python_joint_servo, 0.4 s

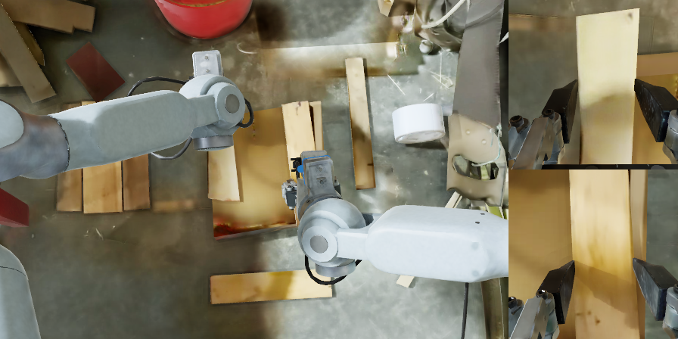R joints -24 53 -68 98 97 -2 59, 362 -96 76, 42 3 -91, 6 -100 0, 51. L joints -4 -71 86 -74 -140 8 -48, 485 60 88, 22 1 -98, 5 -100 0, 47. Camera 132 12 1330, 20 -1 -98, -6 -100 0
right.servo_j([-0.421, 0.933, -1.179, 1.710, 1.698, -0.027, 1.026])
right.gripper.move(0.051)
left.servo_j([-0.074, -1.231, 1.508, -1.284, -2.449, 0.144, -0.838])
left.gripper.move(0.047)

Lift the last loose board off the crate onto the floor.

right.servo_j([-0.443, 0.820, -1.196, 1.871, 1.690, 0.006, 1.079])
right.gripper.move(0.038)
left.servo_j([-0.131, -1.177, 1.561, -1.388, -2.361, 0.241, -0.785])
left.gripper.move(0.033)
